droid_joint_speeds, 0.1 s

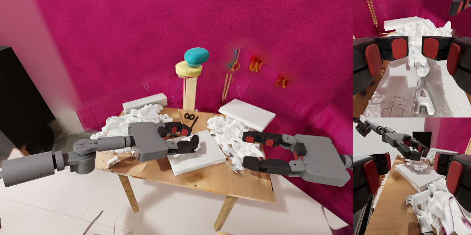R joints 125 -43 46 45 -30 83 -113, 546 -279 149, 28 95 -12, 96 -29 0, 106. L joints -127 -71 165 -73 43 -10 -84, 674 -88 96, 39 -87 -30, -91 -40 -3, 2. Torso joints 384. Base. Camera 133 -2 668, 76 -1 -65, -1 -100 0

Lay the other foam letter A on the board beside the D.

[0.00, 0.00, 0.00, 0.00, 0.00, 0.00, 0.00, 0.00, -0.05, -0.90, -0.33, 1.01, 0.36, -0.39, 0.08, 1.00, 0.000, 0.000, 0.000, 0.00]
